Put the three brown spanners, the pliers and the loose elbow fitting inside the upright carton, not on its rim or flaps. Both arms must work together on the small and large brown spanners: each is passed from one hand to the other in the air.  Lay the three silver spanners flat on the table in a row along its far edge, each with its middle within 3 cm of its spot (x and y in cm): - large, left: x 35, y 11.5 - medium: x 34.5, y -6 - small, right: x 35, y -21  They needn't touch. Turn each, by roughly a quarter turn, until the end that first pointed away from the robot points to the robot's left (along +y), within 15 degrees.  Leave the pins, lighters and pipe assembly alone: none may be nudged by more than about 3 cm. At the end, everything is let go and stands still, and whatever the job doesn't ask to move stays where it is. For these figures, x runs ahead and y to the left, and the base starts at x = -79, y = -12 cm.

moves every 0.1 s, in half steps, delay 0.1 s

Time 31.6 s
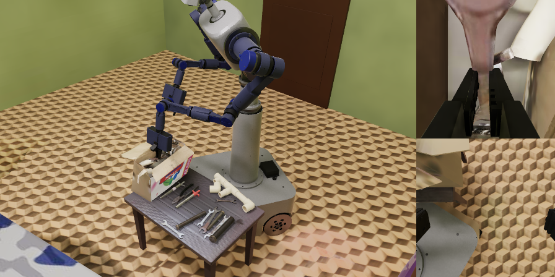C535 R439783731470589467426500568082e527736809 L431809645486597480419500558008e523732634 E500575

L502542499495498505493
L502522499
L501506498
L500502500500500500514e495504482
L500502500500500500512e495504482
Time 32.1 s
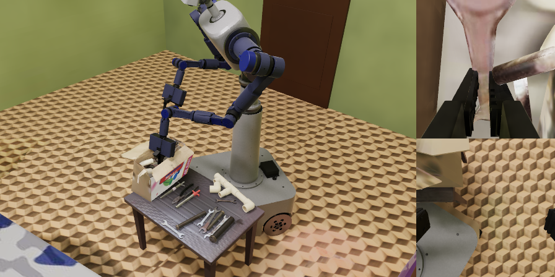C535 R439783731470589467426500568082e527736809 L432815646485596478418500558011e525733632 E500575

L499500496498500499507
hold
hold
hold
hold
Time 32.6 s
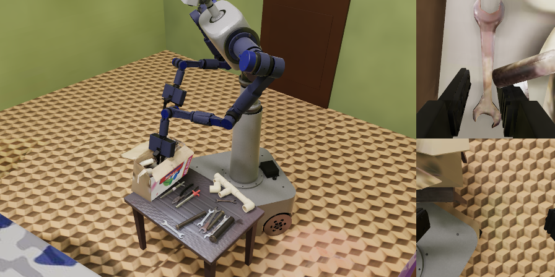C535 R439783731470589467426500568082e527736809 L432815646485596477418500557019e525734631 E500575

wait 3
L500488500
L500476500
L508442492
L517412482502500501500
L544414452507498498500e541522466
L567422425510498494500e553528451
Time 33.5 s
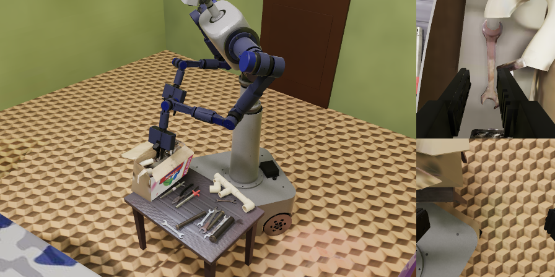C535 R439783731470589467426500568082e527736809 L434799642484596478418499557019e529735629 E500575

L579458410508498492500
L582488409508498494500
L585536405510498494500
L584574407510496493500
L585592405508496492500
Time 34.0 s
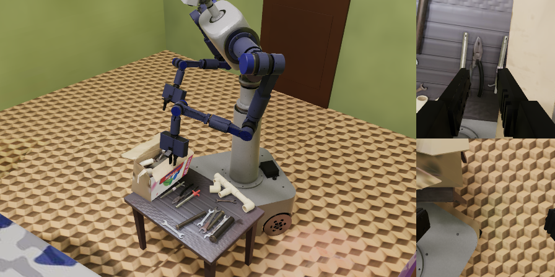C535 R439783731470589467426500568082e527736809 L455796618490599487417499556019e547741616 E500575

L583598405508498494500
L586602406508498492500
L586602406508498492500
L585600405510496493500
L582598409510496494500e543492458
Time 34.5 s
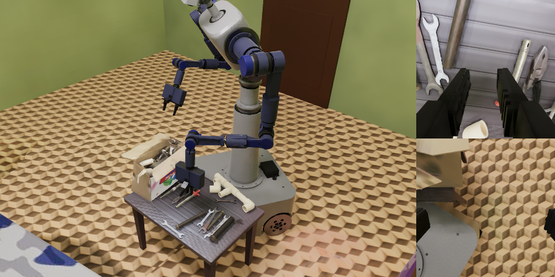C535 R439783731470589467426500568082e527736809 L479826590497600497416499554019e566742600 E500575

L564576426505498495500e529494471
L548558447505498495500
L525532470
L510510488
hold
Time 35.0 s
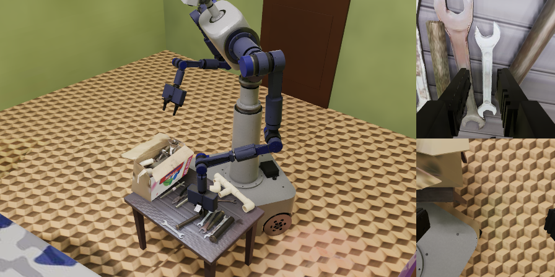C535 R439783731470589467426500568082e527736809 L491840577501600501415500552019e572740593 E500575

hold
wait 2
L501504502
L501508504
L501520504502500499500
L501530504
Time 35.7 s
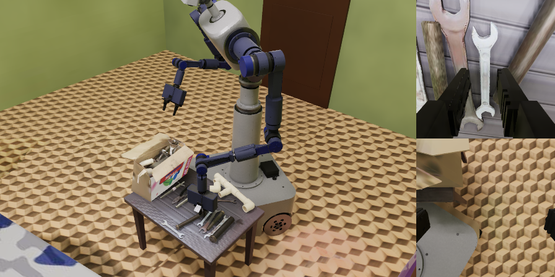C535 R439783731470589467426500568082e527736809 L491842578501600502415500552019e572741593 E500575

L498530501
L499530502
L500528500
L500524500
L500518500
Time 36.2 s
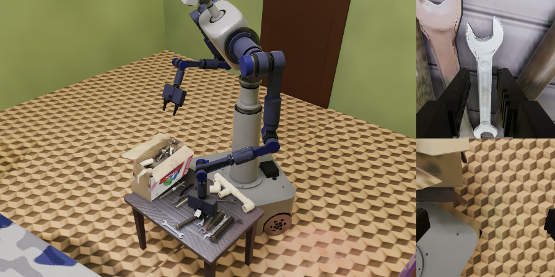C535 R439783731470589467426500568082e527736809 L491850578501600502415500552019e569741593 E500575

L500516500
L500512500
L498506499
hold
L500502500
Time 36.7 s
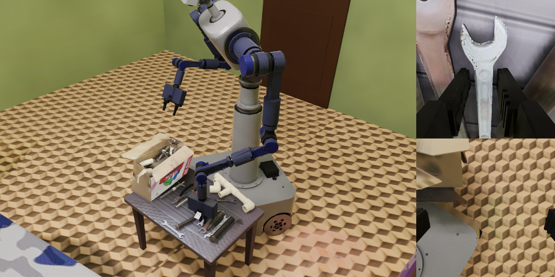C535 R439783731470589467426500568082e527736809 L491852578501600502415500552019e568742593 E500575

L501502502500500500481
L500500500500500500481
L500500500500500500493
L500500500500500500494
L500500500500500500494
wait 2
L502496501
L500492500
L502490499
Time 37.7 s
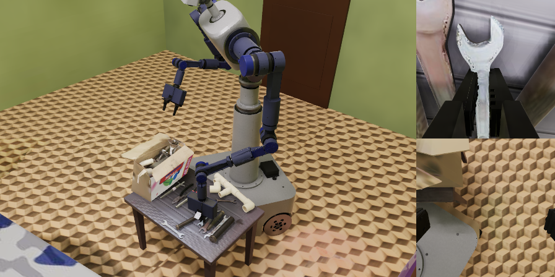C535 R439783731470589467426500568082e527736809 L491852578501600502415500552007e568742593 E500575

L500486500
L500484500
L500484500
L502470501
L502458501
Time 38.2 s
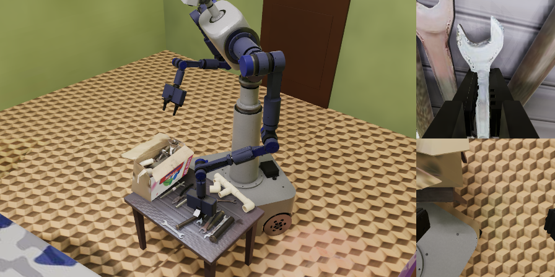C535 R439783731470589467426500568082e527736809 L490846579501600502415499552007e569741593 E500575

L502460501
L501464498
L501480498
L502496501
hold
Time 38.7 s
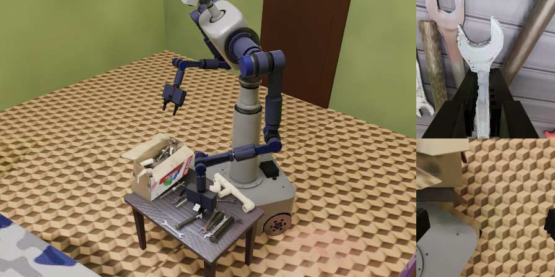C535 R439783731470589467426500568082e527736809 L490839579501600502415499553007e571741594 E500575

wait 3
L489490501500492500494
L476480504500484500494
L437452511500460500494
L404428515500438500494
L385436517500432500494
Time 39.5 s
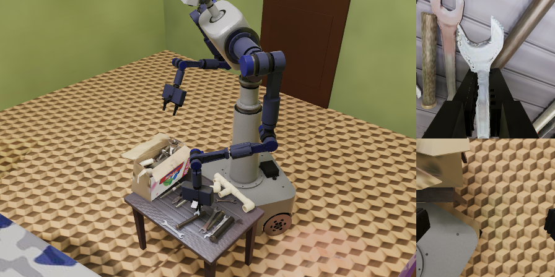C535 R439783731470589466426500567082e527736809 L480830580501600502403501524007e561742599 E500575

L379452522500428500494
L378484522499426502494
L378510522499426502494
L382548521500428500493
L380576520499430502493
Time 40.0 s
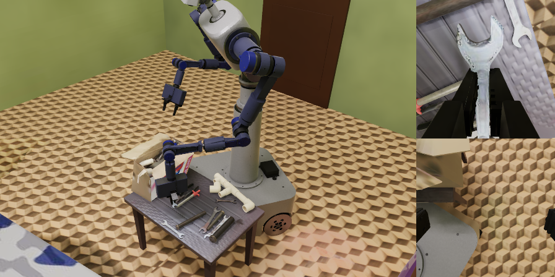C535 R439783731470589466426500567082e527736809 L448830585500600502412501452007e532741607 E500575

L406584515499446502493
L424582510499460502493
L459566505500478500493
L479548500500494500493
L492532498
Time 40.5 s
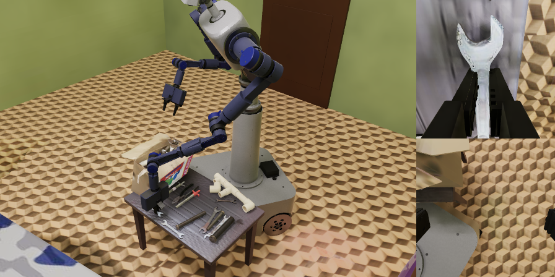C535 R439783731470589467426500568082e527736809 L432850589499600502432501427008e509735604 E500575

L499516498
L499506498499500502515
L500500500500500500515
L502500501500500500510
hold
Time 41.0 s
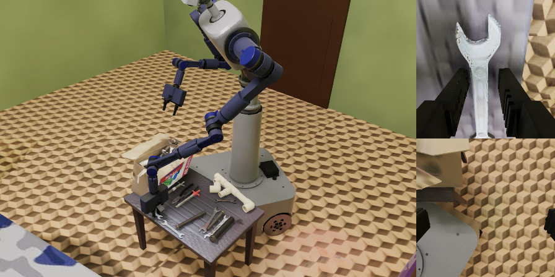C535 R439783731470589467426500568082e527736809 L431852589498600501432500426021e506733602 E500575

hold
hold
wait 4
L498488499
L500478500
L513452499500508500500
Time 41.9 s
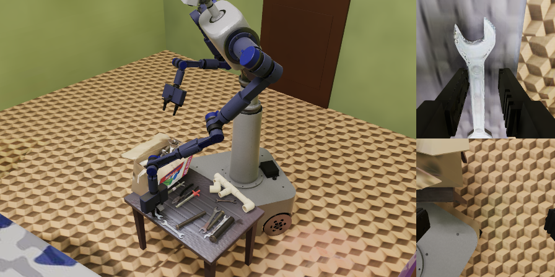C535 R439783731470589467426500568082e527736809 L431849588498600501433499426021e510735604 E500575

L526428497500514500500
L568442488501534498500
L603456481501556498500
L620480477500564500479
L627498475498566499479
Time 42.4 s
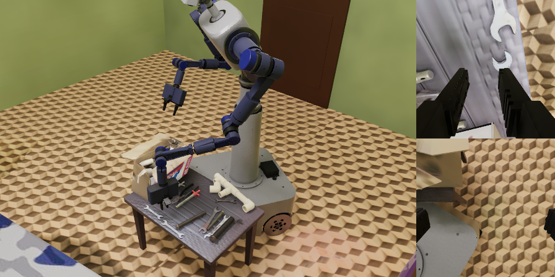C535 R439783731470589467426500568082e528736809 L449835584498600502408499460008e532741606 E500575

L630506474499566498492
L627506475499566498500
L628510473499566498500
L628514473499566498500
L612512477498556499500
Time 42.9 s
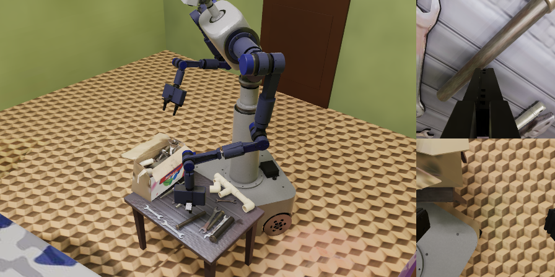C535 R439783731470589467426500568082e527736809 L483837577500600500403500525000e562742600 E500575

L595510481500548500500
L558508487501528498500
L529504493499510498500e521494500
L506500500e506498508
hold
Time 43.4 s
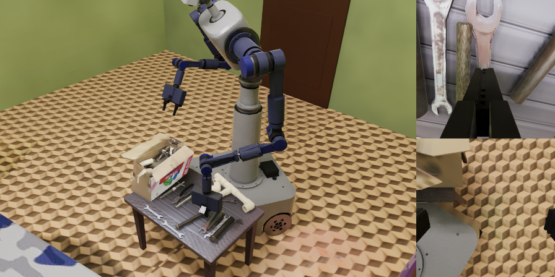C535 R439783731470589466426500568082e527736809 L496838574501600500412501547000e577739594 E500575

hold
hold
L502508501
L503514503
L501530502
L501544502
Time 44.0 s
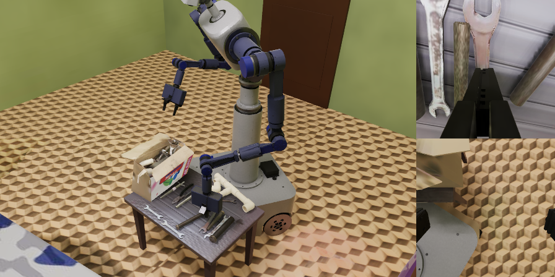C535 R439783731470589466426500568082e527736809 L497842574501600500412501547000e576740595 E500575

L503544503
L498538499
L500528500
L500516500
L500508500
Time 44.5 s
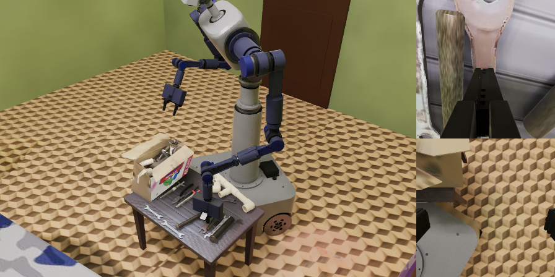C535 R439783731470589466426500568082e527736809 L498851575501600500412501547000e574740595 E500575

hold
hold
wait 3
L498500499499502502500
hold
L500502500
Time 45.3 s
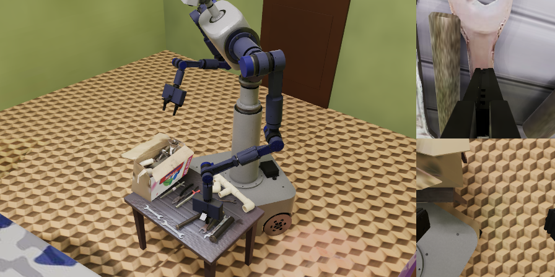C535 R439783731470589466426500568082e527736809 L497851574500600500412500548000e573740595 E500575

L500504500
L500504500
L502504501
L498502501
L495500503500502500500
L495498503500504500500
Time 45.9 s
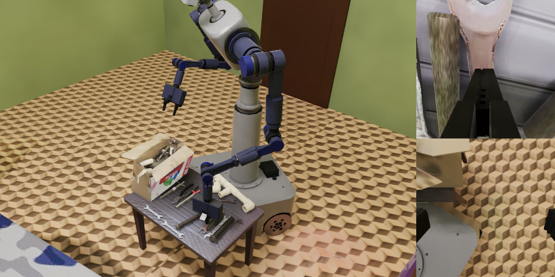C535 R439783731470589466426500567082e527736809 L497851574500600500412500548000e573740595 E500575

L498498501
L498498501
L495500503502502501500
L495500503500504500500
L495502503
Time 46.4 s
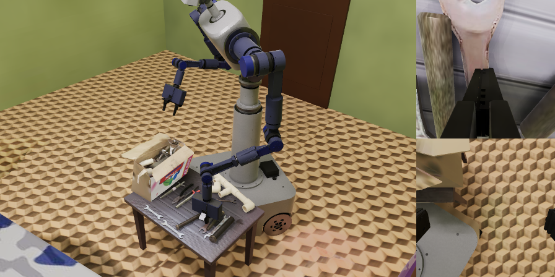C535 R439783731470589466426500567082e527736809 L496851575500600500414500550000e573741595 E500575

L495504503500502500500
L496502501
L495500503500504500500
L495498503
L495498503
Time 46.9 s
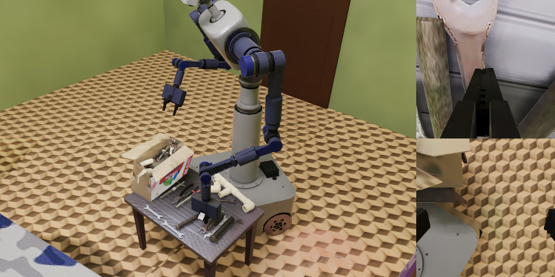C535 R439783731470589466426500567082e527736809 L495851575500600499415500552000e572741594 E500575

L495498503500502500500
L498500501
hold
L499502502
L499504502
hold
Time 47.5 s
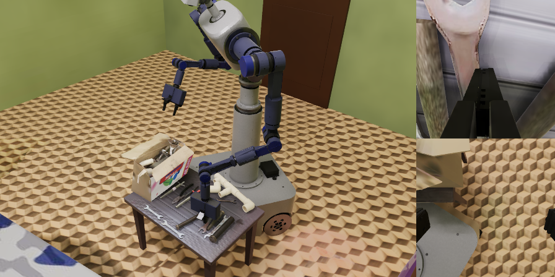C535 R439783731470589466426500567082e527736809 L494851576500600499415501553000e571741594 E500575

L500500500
hold
L500498500
L499496502
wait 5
L500498500500500500530
L502496499500500500530
L502494499500500500520
L502494499
hold
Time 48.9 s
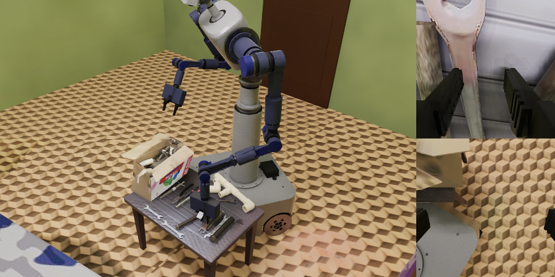C535 R439783731470589466426500567082e527736809 L494850576500600500415500553029e572741595 E500575

hold
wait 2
L506500508
L511500513
L523500529500496500500
L533500545500492500500
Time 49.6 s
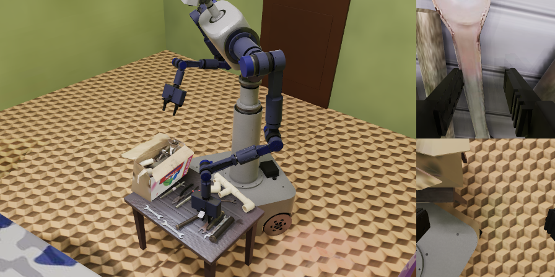C535 R439783731470589466426500568082e527736809 L497850579500600499415500552029e574740596 E500575

L536502550501494498500
L535502545501494498500
L521502529
L512504516
L505508505
